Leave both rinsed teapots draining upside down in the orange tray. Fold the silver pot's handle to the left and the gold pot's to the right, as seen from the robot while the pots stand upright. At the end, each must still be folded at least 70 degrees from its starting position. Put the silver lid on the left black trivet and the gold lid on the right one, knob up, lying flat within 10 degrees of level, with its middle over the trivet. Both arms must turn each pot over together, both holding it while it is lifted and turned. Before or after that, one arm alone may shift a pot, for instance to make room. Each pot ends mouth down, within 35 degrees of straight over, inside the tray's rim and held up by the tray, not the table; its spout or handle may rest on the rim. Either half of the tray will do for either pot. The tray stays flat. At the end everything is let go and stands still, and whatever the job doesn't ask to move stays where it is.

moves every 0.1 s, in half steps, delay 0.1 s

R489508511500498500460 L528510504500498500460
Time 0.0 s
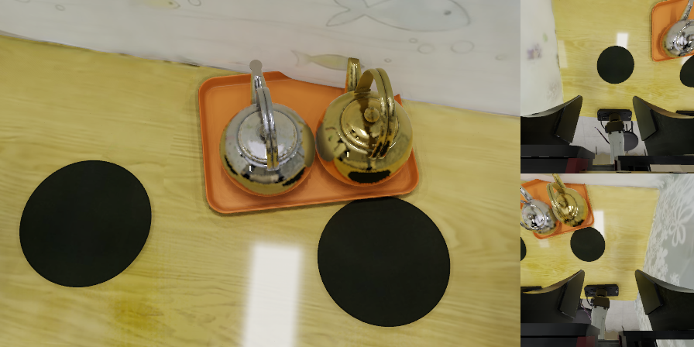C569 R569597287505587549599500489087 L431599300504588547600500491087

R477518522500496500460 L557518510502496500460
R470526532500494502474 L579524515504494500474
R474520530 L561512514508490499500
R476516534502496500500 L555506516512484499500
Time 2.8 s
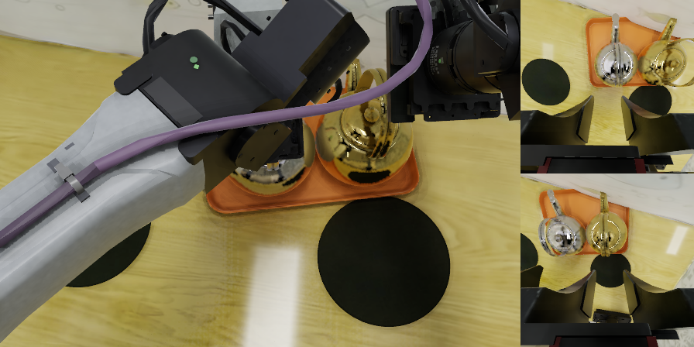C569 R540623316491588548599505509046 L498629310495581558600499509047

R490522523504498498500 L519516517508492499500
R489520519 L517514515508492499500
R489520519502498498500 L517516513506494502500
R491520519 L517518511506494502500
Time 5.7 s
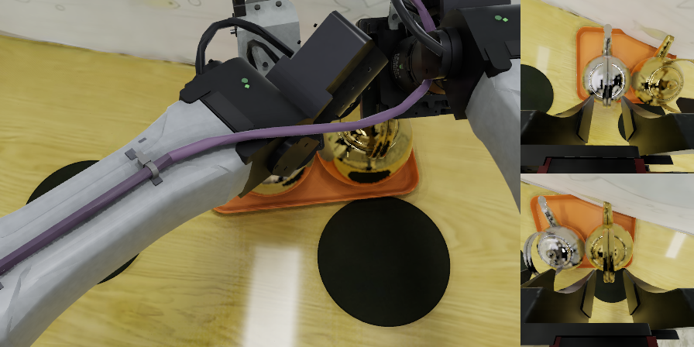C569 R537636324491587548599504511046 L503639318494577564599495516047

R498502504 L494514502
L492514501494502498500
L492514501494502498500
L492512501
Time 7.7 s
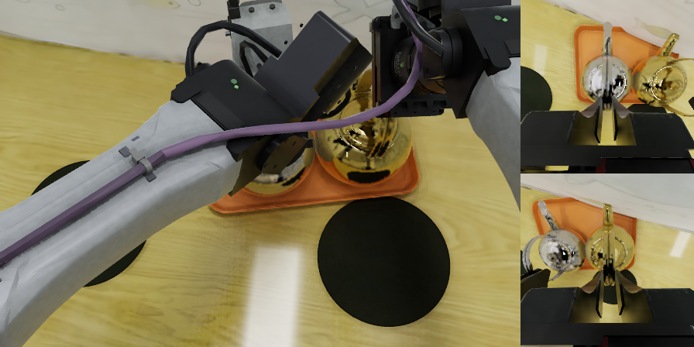C569 R538637325488587548599511505018 L502641318498577564598489516014

R521502489501530550490 L485492493511472449490
R521504485503530550490 L487492493511470449490
R521504481505530550490 L491494491513470449490
R519506479505528550490 L493496488515472449490
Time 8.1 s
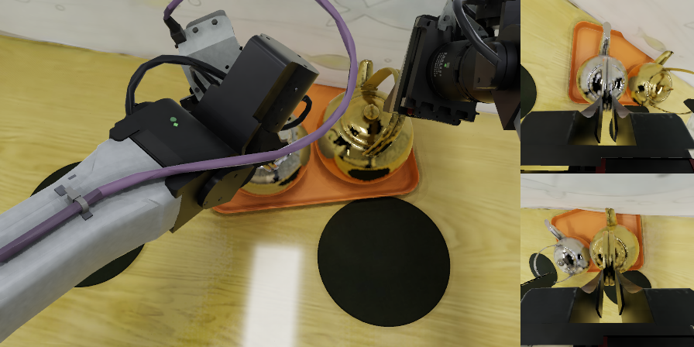C569 R542638324475581553593535490018 L498642317507573569590466527014

R516508477505526550490 L495496488517472449490
R514508475507526550490 L497498488517472449490
R512510473509526549490 L499500490519472451490
R510512471511526549490 L501502490521472450490
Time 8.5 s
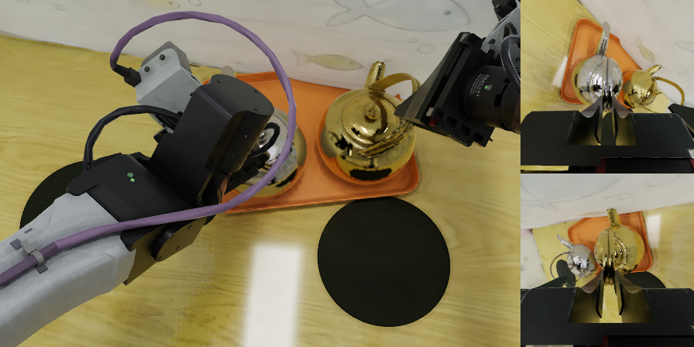C569 R545639323466571561580557479018 L496643315513563576575444534014

R508514471511524549490 L503504490523472450490
R506514472513522547490 L499504490525472452490
R504516472515522547490 L505504488527472454490
R504516472517522547490 L505506488527472456490
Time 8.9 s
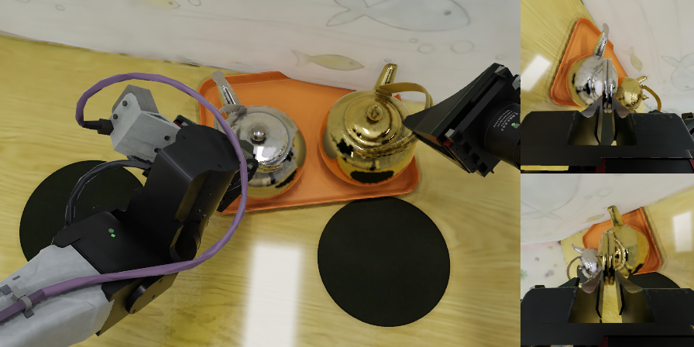C569 R547642320460557571561575474018 L494646313515550585555424535014

R502518472519522545490 L505506488527472458490
R502518474519520545490 L505508488529472458490
R499512480514514531490 L507504491520478469490
R499510480514512527490 L506504494520480473490
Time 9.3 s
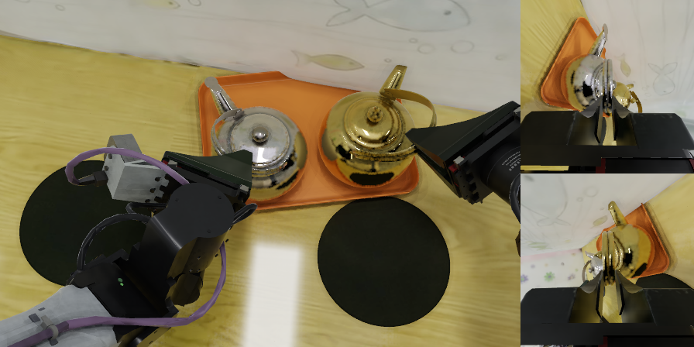C569 R548645317459541581541588476018 L495648311512535593536411529014

R499510482514512527490 L504504494518482475490
R499512482516512529490 L503506492520480475490
R499512482516510527490 L503506492522480476490
R499512482516510527490 L503506492522480476490
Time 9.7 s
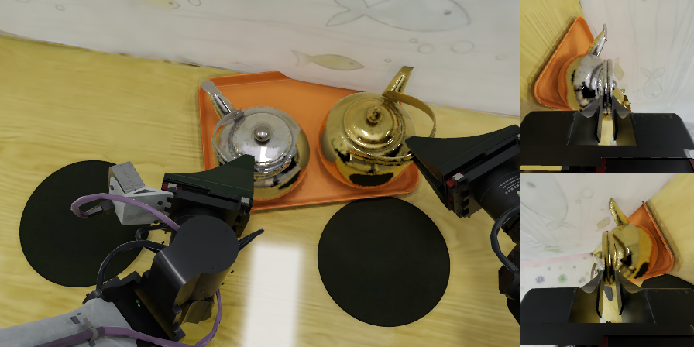C569 R548647316460531586528594480018 L496649311508525597523405522014

R501512482516510527490 L501506492523482478490
R501508482513508521490 L497504492517486483490
R501504484509506513490 L496500494509490491490
R501500484505504508490 L496498494504492496490
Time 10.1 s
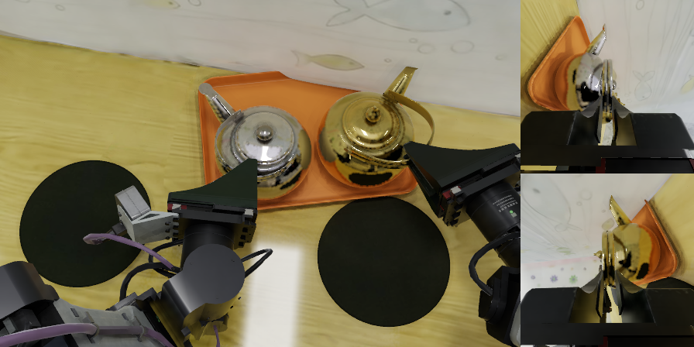C569 R548649315461520590518597486018 L496651310504515599513402514014

R503498486 L496498496502494498490
R501498488 L496498496502494498490
R501498488 L498496496502494498490
R501498490 L498496496
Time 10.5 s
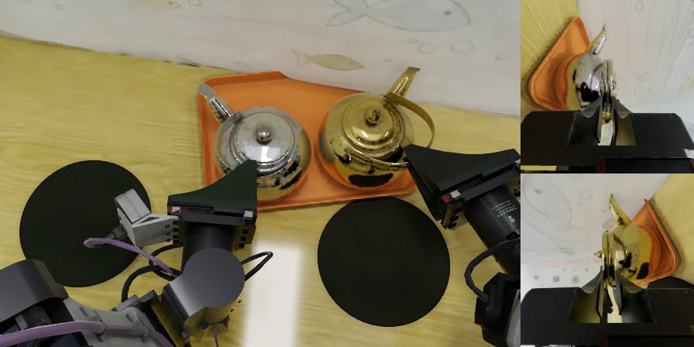C569 R548649314462519591516598486018 L496651310503515599513402514014

R501498492 L498496498
R500498496
hold
hold
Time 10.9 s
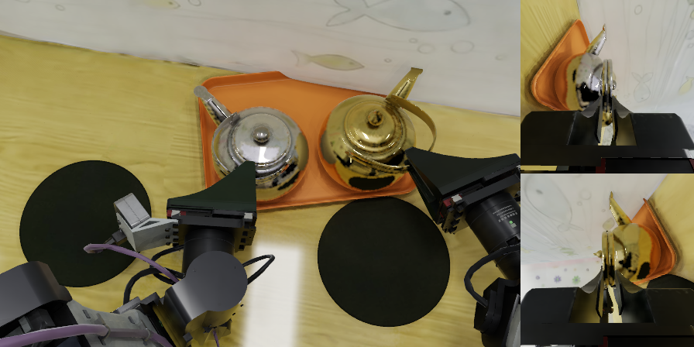C569 R548649314463519591515598486018 L496651310501514599513402514014

hold
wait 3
R498498498500498498524 L502498500500502500525
R498498498500498498524 L502498500500502500525
R498498498500498500521 L504498500500502500521
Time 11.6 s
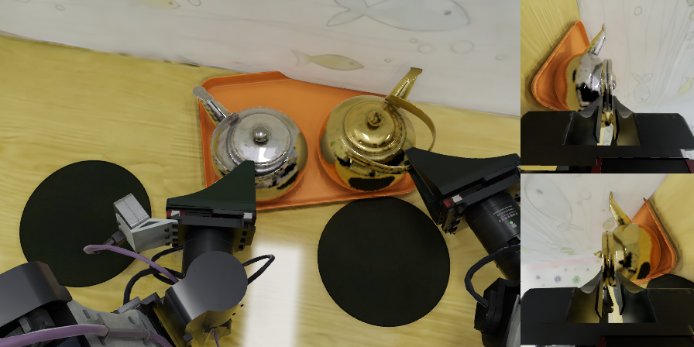C569 R548649313462519591515598486040 L495649310500513599510401512036

L504510498496504506500
L504512498496504506500
L504512498496504506500
L504512498496504506500
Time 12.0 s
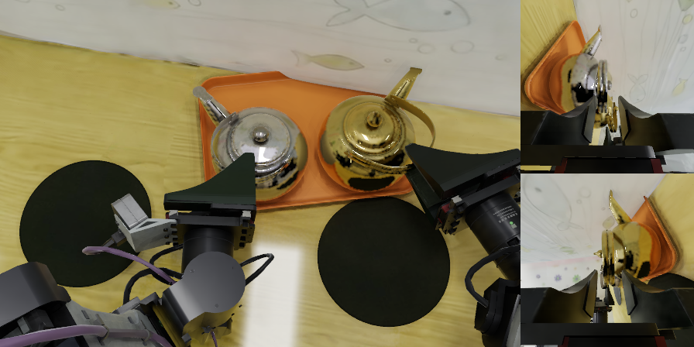C569 R548649313462519590515598486041 L495649310500512599509401512037

R512492477 L498508472496504506500
R523488452 L492504446496502506500
R522488446497498490500 L490502441491508517500
R513494453495492480500 L487490457491510519500
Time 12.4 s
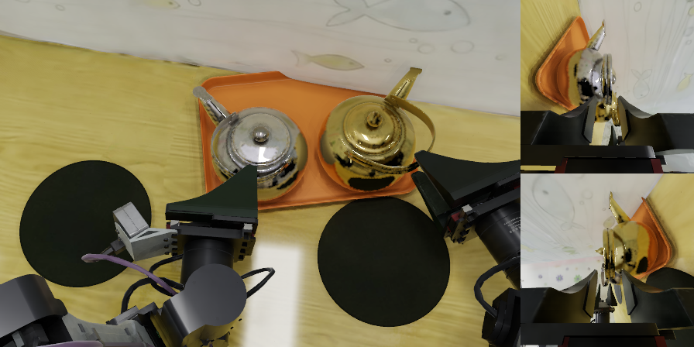C569 R552647308464519592515598486041 L496651303505516599516402515037

R500496468490486473500 L487482481490512525500
R496504476486484471500 L491496487484518535500
R497496488486484467500 L497506488481526545500
R496488496488484465500 L503506490479530548500
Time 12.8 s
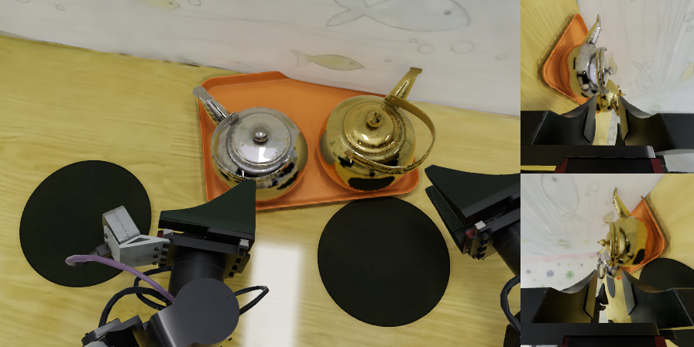C569 R552643304462526589530594485041 L495647300510522597528406518037

R492482501489482463500 L508496497481532547500
R490480505489484463500 L516484501483534545500
R485480509487484461500 L518478503483534545500
R483480511487486459500 L516474503485536545500
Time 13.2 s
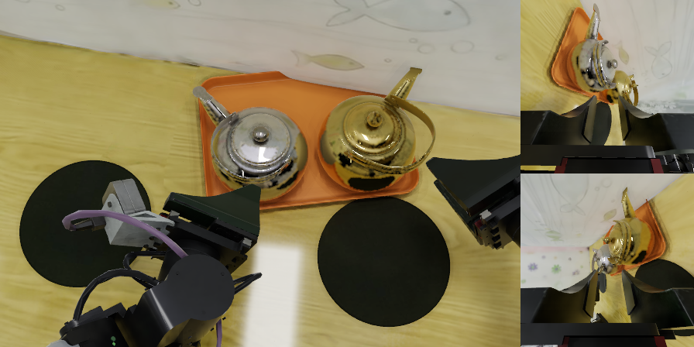C569 R550637305459533585547588488041 L496646299518534592551416521037

R483482515487486457500 L514470505485536545500
R485486517487488457500 L511466507487538543500
R485492517487488457500 L509464511487538543500
R487496519487490457500 L507460514489538541500
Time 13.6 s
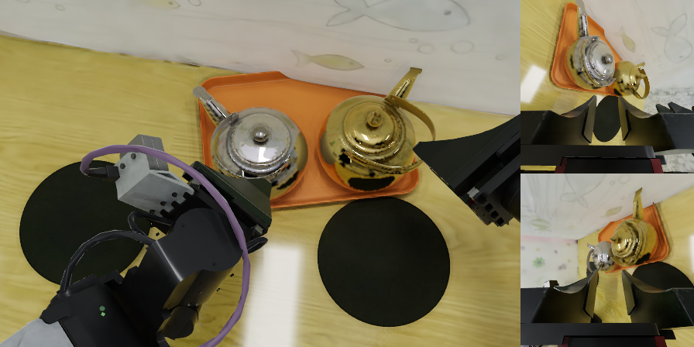C569 R546631307459543580563577491041 L498642301524546585570431517037

R487506521487490455500 L507462516489538541500
R490514525485490455500 L507466518489540541500
R492528527483490453500 L506478524487540543500
R494532528481492453500 L504488526485540543500
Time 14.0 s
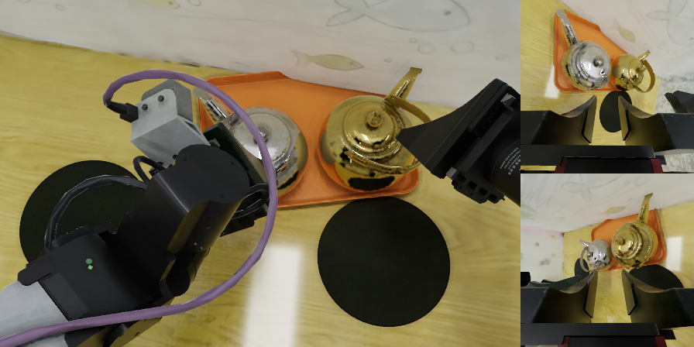C569 R542629310462554575577563494041 L499636304529556577584447508037

R494538526481492451500 L502492530485540541500
R496540526483492451500 L502494532485540541500
R500544524482490449500 L500498534485540539500
R502546524482490449500 L500502534485540539500
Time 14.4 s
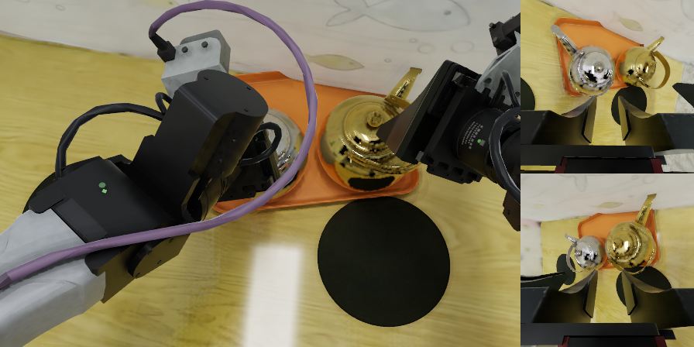C569 R538634313468566568588547496041 L500636309528569567594466496037

R504544524482490449500 L498510534485540537500
R506544522482490449500 L496514534484540535500
R511534517487494459500 L496512524490530525500
R513530515487494463500 L495512520490528523500
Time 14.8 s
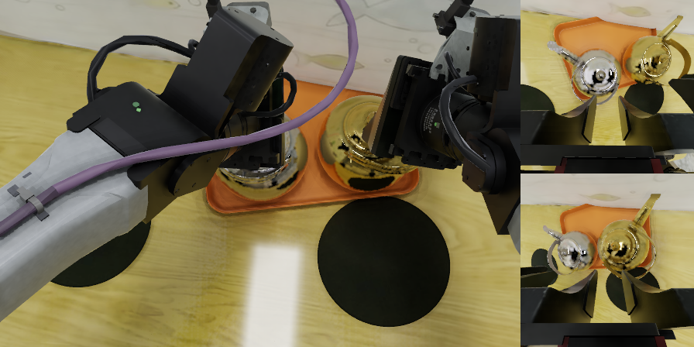C569 R536639316477576561596528500041 L500638314525579556597482482037

R515526513490494465500 L497510518491524521500
R511522515490494467500 L500506526493522519500
R509522513492494470500 L498506522495518514500
R509520513490494471500 L495506520493518517500
